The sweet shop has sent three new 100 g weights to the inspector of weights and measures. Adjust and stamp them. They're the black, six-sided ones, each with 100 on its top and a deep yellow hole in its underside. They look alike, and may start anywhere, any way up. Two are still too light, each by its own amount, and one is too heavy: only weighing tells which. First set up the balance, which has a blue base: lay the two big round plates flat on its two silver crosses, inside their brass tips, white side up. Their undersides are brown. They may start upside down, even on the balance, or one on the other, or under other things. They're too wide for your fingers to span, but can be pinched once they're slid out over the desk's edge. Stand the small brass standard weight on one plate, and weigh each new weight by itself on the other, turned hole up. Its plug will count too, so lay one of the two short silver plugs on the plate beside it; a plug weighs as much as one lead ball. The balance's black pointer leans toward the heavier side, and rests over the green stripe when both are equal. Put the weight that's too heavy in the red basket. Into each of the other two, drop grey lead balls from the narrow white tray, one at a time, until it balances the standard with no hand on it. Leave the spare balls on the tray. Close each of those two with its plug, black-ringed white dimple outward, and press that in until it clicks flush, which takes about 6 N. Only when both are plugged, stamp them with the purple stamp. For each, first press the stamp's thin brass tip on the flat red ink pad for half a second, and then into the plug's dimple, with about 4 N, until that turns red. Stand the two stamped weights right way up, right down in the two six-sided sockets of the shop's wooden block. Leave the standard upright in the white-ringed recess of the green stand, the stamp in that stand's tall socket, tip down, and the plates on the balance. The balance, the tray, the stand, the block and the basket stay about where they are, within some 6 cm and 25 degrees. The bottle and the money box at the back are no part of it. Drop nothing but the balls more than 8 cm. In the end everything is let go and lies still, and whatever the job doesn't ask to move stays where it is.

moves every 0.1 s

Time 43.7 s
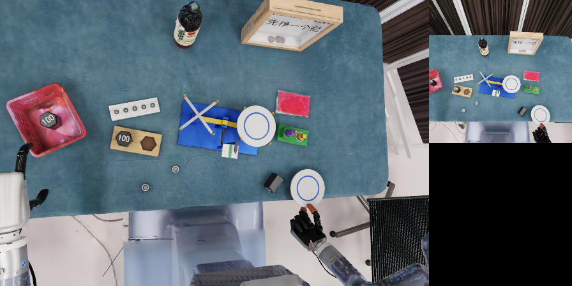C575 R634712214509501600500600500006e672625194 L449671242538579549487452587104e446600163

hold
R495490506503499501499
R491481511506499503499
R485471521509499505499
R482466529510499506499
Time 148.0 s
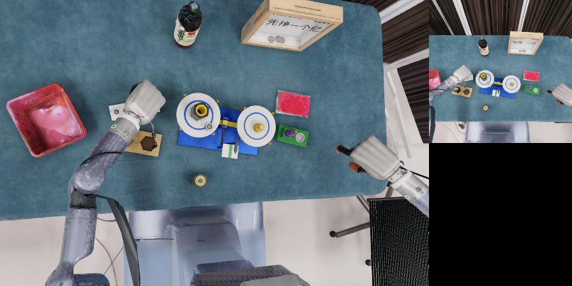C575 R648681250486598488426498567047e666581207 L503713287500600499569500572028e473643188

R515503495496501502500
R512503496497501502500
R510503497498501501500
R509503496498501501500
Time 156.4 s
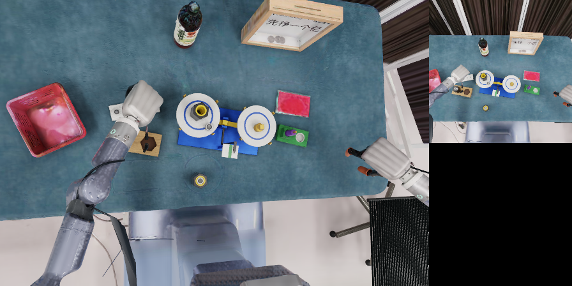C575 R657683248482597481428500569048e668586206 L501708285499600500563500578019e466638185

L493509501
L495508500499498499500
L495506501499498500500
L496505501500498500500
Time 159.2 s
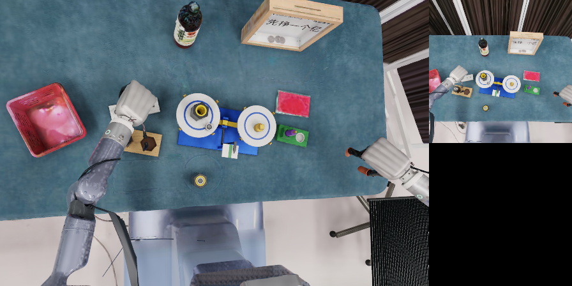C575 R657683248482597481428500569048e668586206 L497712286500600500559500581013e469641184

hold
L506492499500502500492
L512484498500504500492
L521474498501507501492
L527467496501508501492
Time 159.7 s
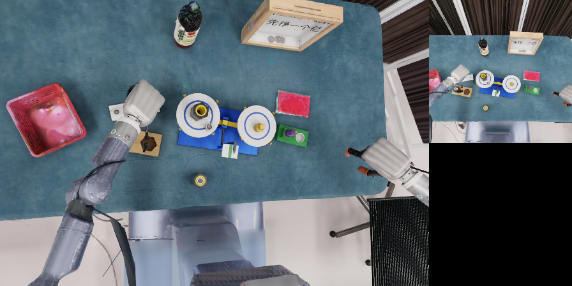C575 R657683248482597481428500569048e668586206 L505704285502600499564499577013e464634187

L530462496501510502492
L529462497501510502492
L531462497501510501492
L533463496501510501492
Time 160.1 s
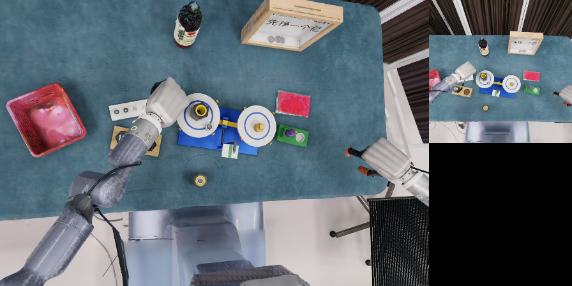C575 R657683248482597481428500569048e668586206 L518689283501600500574500567013e459615196

L536466495501510501492
L538469495501510501492
L537480495500510501492
L533488496500509500492
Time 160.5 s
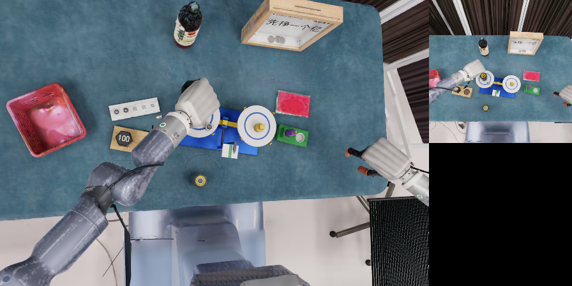C575 R657683248482597481428500569048e668586206 L533678281500600500583500556013e462603204

L522496496499506500492
L514503499500503500492
L511509499500502500492
L507511499
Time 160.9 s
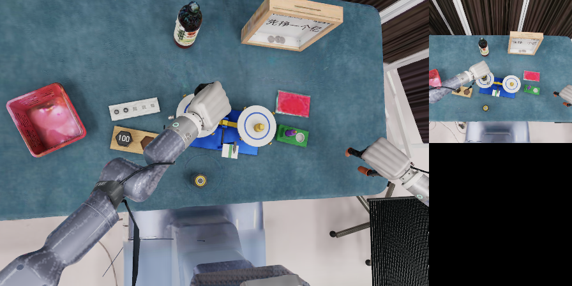C575 R657683248482597481428500569048e668586206 L539680281500600500585500552013e465605207

L502510500
L500505500500500500514
L500501501500500500506
hold
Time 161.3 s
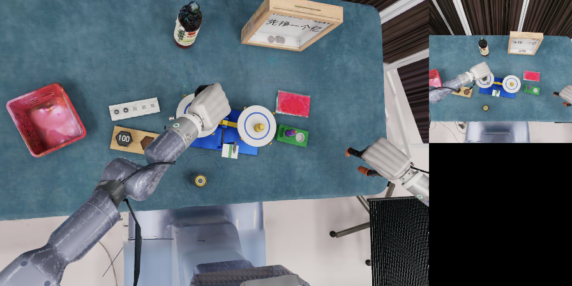C575 R657683248482597481428500569048e668586206 L539682281500600500586500552013e465607207

hold
hold
hold
L500499500500500500511
L500498500500500500511
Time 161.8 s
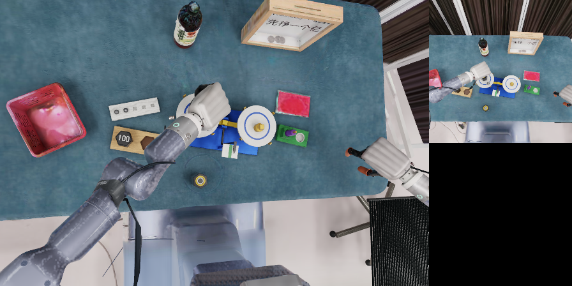C575 R657683248482597481428500569048e668586206 L539681281500600500586500552017e465606207

L500486500500500500507
L501475499
L500482501
L499496500
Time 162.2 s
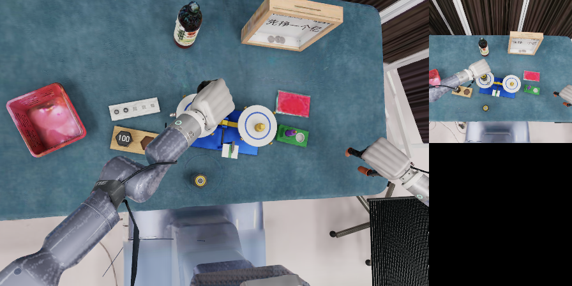C575 R657683248482597481428500569048e668586206 L539675281500600500586500552019e465600208

L500502498
hold
hold
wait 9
L500502500500496500507
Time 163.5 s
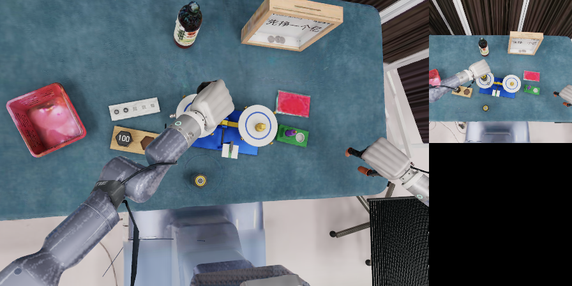C575 R657683248482597481428500569048e668586206 L539675281500600499585500553020e466599208

L500505500500493500507
L499508501501489501518
L499509501501486500516
L499506501501490501509
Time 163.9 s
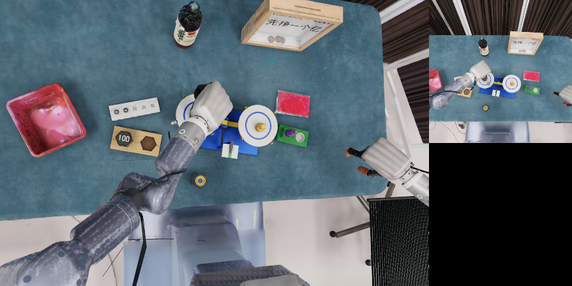C575 R657683248482597481428500569048e668586206 L539679281500600500576500565035e475590215

L500505501500491500514
L501506500500491500513
L501507499500491500508
L501505499500493500500
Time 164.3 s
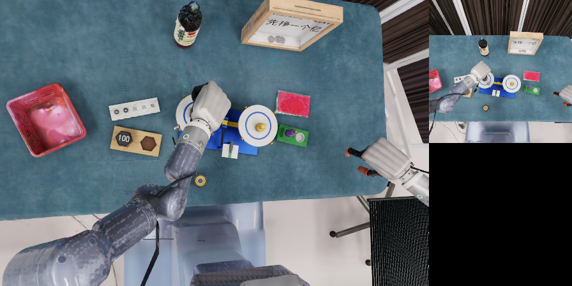C575 R657683248482597481428500569048e668586206 L539681281500600500567500575046e481590218

L501505499500493500505
L501506500500492500500
L502504499500495500500
hold
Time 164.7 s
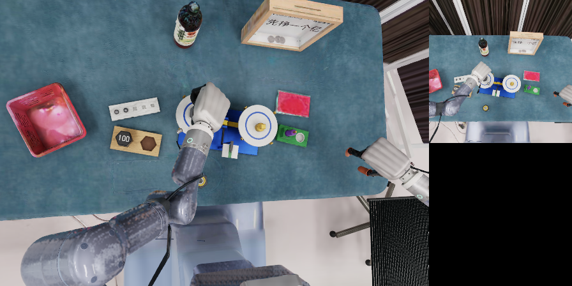C575 R657683248482597481428500569048e668586206 L539683280500600500560500580047e484591220

hold
hold
hold
L500507500
L500513501
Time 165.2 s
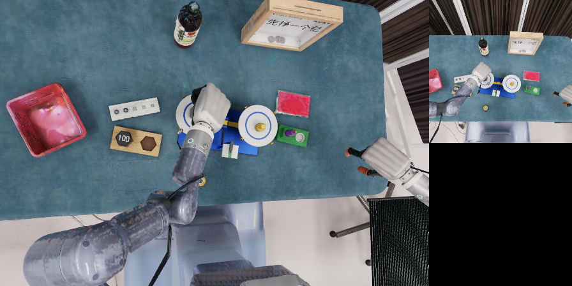C575 R657683248482597481428500569048e668586206 L540684280500600500560500580047e485592220

L499516501
L499515501
L499509501500500500489
L499504501500500500489
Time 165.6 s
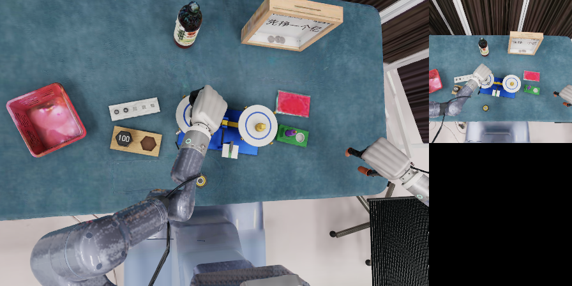C575 R657683248482597481428500569048e668586206 L539689280500600500560500580044e485597221

L500501502500500500460
L500500501500500500461
L500500501500500500465
L500500501500500500465
L500499501500500500465
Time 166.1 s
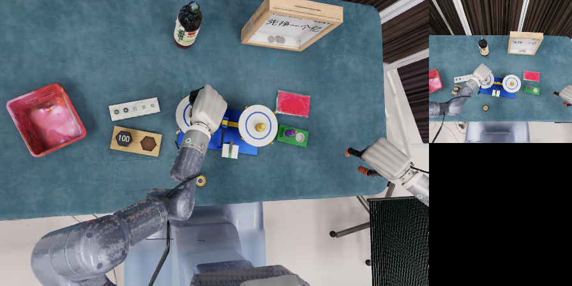C575 R657683248482597481428500569048e668586206 L539689281499600500561500580040e485596221

L500483501
L500467500
L501474502
L501491501
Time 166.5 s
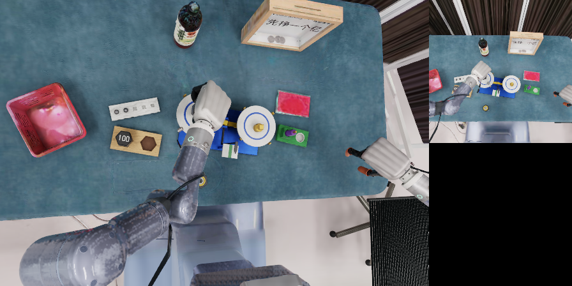C575 R657683248482597481428500569048e668586206 L539681281500600500560500580040e484589220

hold
hold
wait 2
L495498492
L489497483
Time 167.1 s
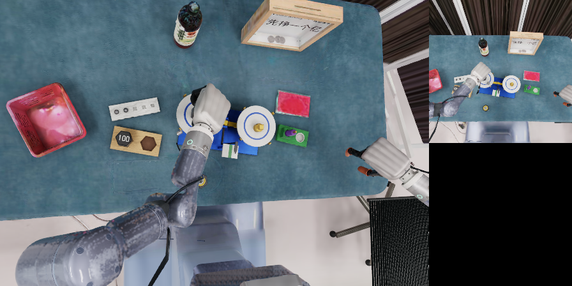C575 R657683248482597481428500569048e668586206 L538681278500600499561501579040e483589219

L485498475
L483500471
L486500474
L487504475
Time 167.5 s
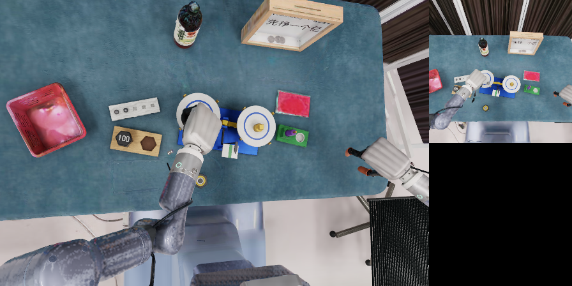C575 R657683248482597481428500569048e668586206 L533681267500600500561501579040e477590216

L487509471
L488511471500499500490
L490515474
L491520474
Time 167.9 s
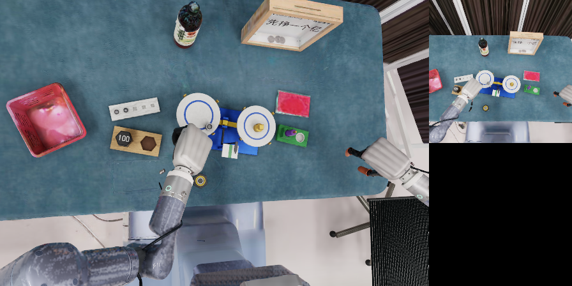C575 R657683248482597481428500569048e668586206 L528686255499600500560500580040e472597213

L492521474
L493522476e495526494
L492524476500499499490e496528492
L492524477
